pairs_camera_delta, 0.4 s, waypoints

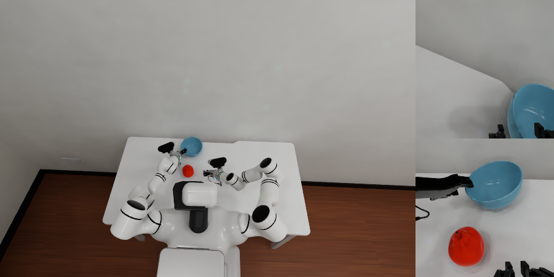R -9 205 1377, -44 0 90, 89 -13 43, 17. L -174 82 1465, 8 -18 98, 91 -38 -14, 47. Camera 1344, -2 -56 -83

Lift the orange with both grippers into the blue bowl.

R: position x=+1 y=-2 z=+0 rotation rx=+0.0 ry=+0.0 rz=+0.0 grip=-1 | L: position x=+2 y=-3 z=+29 rotation rx=+0.0 ry=+0.7 rz=+0.5 grip=-1
